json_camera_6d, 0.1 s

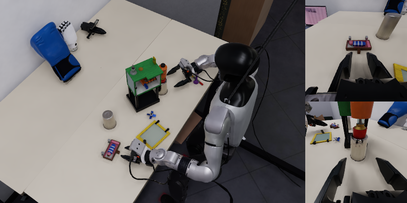R 95 -105 1504, -87 49 3, -41 -76 51, 75. L -115 214 1304, -86 -6 50, 36 -77 53, 35. Camera 1237, 0 -56 -83
{"right": {"position": [0.095, -0.105, 1.504], "rotation": [-0.271, -0.428, -0.862, -0.415, -0.757, 0.506], "gripper": 0.075}, "left": {"position": [-0.115, 0.214, 1.304], "rotation": [-0.355, -0.633, -0.688, 0.355, -0.772, 0.528], "gripper": 0.035}}

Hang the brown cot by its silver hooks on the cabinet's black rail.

{"right": {"position": [0.096, -0.105, 1.505], "rotation": [-0.271, -0.426, -0.863, -0.415, -0.757, 0.504], "gripper": 0.076}, "left": {"position": [-0.115, 0.215, 1.306], "rotation": [-0.356, -0.633, -0.687, 0.355, -0.772, 0.527], "gripper": 0.034}}
